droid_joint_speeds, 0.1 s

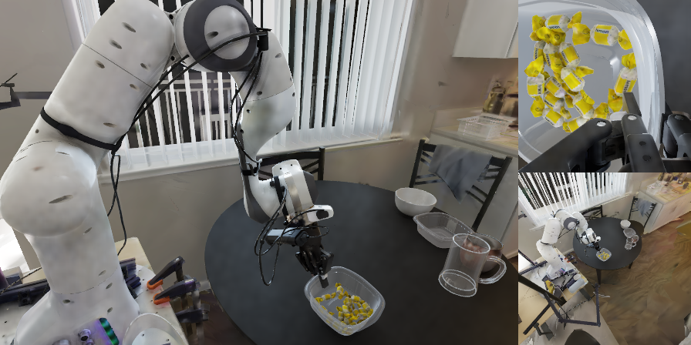R joints -4 38 -2 -124 -67 149 54, 513 -119 66, 3 -50 -87, -4 87 -50, 15. Camera 38 -508 652, 52 76 -40, 83 -56 0

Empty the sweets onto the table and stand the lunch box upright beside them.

[-0.50, -0.39, 0.58, -0.33, 0.91, 0.27, -0.93, 1.00]
